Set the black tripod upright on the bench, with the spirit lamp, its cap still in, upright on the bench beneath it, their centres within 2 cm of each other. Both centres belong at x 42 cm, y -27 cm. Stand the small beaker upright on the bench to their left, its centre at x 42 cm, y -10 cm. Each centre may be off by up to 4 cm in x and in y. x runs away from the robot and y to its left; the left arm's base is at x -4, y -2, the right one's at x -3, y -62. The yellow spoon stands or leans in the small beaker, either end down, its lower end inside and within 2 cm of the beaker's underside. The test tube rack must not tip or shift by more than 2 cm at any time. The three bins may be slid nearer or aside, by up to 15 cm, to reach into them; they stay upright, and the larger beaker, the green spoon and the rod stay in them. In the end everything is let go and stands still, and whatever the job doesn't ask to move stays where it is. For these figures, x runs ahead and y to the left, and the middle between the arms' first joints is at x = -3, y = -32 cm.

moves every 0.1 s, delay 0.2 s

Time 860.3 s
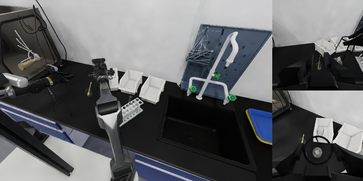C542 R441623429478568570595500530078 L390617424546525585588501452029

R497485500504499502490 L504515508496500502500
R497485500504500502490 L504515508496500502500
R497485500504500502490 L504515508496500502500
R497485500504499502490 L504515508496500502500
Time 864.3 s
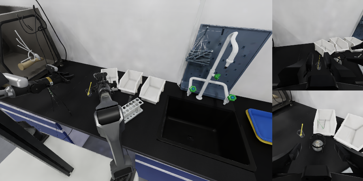C542 R443640417476565572595500531098 L390617424547525585587501451029

R502497490 L503515508496499502500
R502497489 L503515508496499502500
R503496490 L504515508496499502500
R502498492 L504515508496500502500
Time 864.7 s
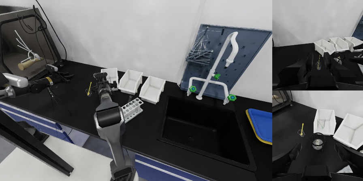C542 R444639415476565572595500531098 L390617424547525585587501451029

R501499494 L504515508496500502500
R500501496 L504515508495500501500
R500502497 L504515508495500501500
R500502497 L504515508496500502500
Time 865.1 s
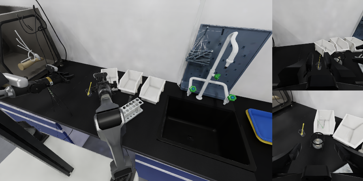C542 R444638414476565572595500531098 L390617424547525585588501452029

R500502497 L504515508496500502500
R500501497 L504515508496499502500
R500501497 L503515508496499502500
R500501498 L503515508496499502500
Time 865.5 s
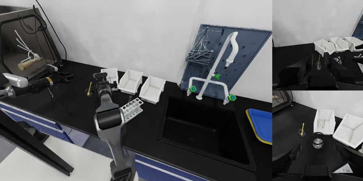C542 R444638413476565572595500531098 L390617424547525585587501451029

R500501498 L504515508496499502500
R500501498 L504515508496500501500
R500501498 L504515508496500502500
R500501498 L505515508495500501500
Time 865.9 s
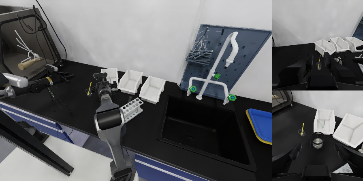C542 R444638413476565572595500531098 L389617424546525585588501452029

L504515508496500502500
L504515508496500502500
L504515508496500502500
L504515508496500502500
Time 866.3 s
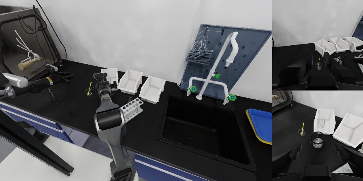C542 R444638413476565572595500531098 L390617424547525585588501452029

L504515508496500502500
L504515508496500501500
L504515508495499501500
L503515508495499501500
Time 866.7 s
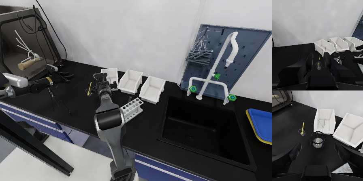C542 R444638413476566572595501531098 L390617424547525585587501451029

L503515508496499502500
L504515508496500502500
L504515508496500502500
L504515508496500502500
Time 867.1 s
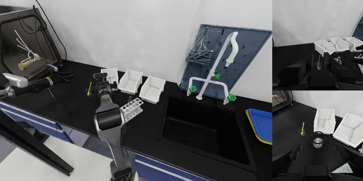C542 R444638413476566572595501531098 L390617424547525585587501452029

L504515508496500502500
L504515508496499502500
L504515508496499502500
L504515508496499502500
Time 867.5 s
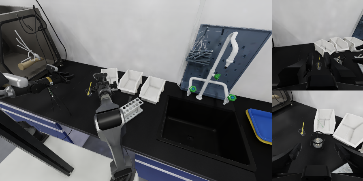C542 R444638413476566572595501531098 L390617424547525585587501451029

L504515508496500501500
L504515508495500501500
L504515508495500501500
L504515508496500502500
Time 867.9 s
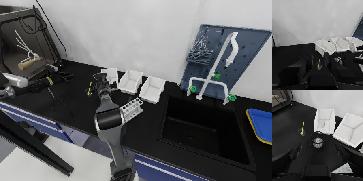C542 R444638413476566572595501531098 L390617424546525585588501452029

L504515508496500502500
L504515508496500502500
L504515508496499502500
L503515508496499502500
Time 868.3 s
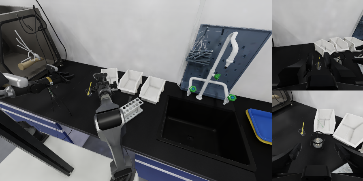C542 R444638413476566572595501531098 L390617424547525585587501451029

L503515508496499502500
L504515508496500502500
L504515508496500502500
L504515508496500502500
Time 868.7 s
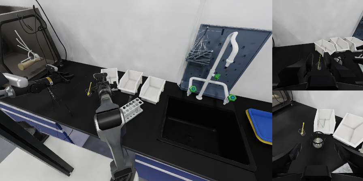C542 R444638413476566572595501531098 L390617424546525585588501452029

L504515508496500502500
L504515508496500502500
L504515508495500501500
L504515508495500501500
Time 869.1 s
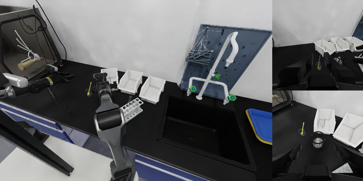C542 R444638413476566572595501531098 L390617424547525585587501451029

L504515508496500502500
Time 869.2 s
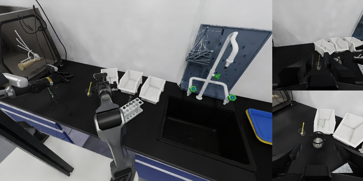C542 R444638413476566572595501531098 L390617424547525585587500451029

done
